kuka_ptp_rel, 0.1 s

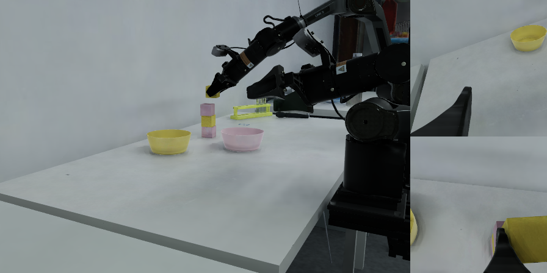R joints 34 113 -80 -58 27 71, 482 -69 144, 75 7 -66, 11 -99 2, 35. L joints -5 0 -1 4 22 13, 180 290 171, 96 -4 -28, -13 -94 -30, 100. Camera -63 967 245, 47 -86 -20, -88 -48 0

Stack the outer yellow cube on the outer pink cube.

R: PTP_REL {A1 -0.09, A2 0.40, A3 -0.12, A4 -0.49, A5 -0.26, A6 0.49}
R: GRIP(0.0)
